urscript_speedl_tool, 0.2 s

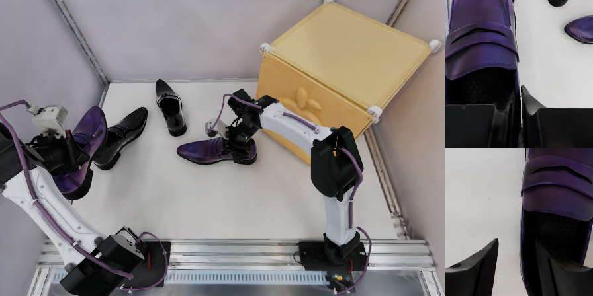R 23 772 426, -50 86 -11, -2 12 99, 44. L -387 585 325, 11 66 74, 99 -12 -4, 5. Camera 859, -2 86 51, 100 3 0

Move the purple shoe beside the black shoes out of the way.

speedl(in_tool([-0.017, 0.004, 0.034, 0.00, 0.00, 0.00]), a=5) # right
rq_move(125) # right
speedl(in_tool([-0.001, -0.002, -0.001, 0.00, 0.00, -0.01]), a=5) # left
rq_move(255) # left
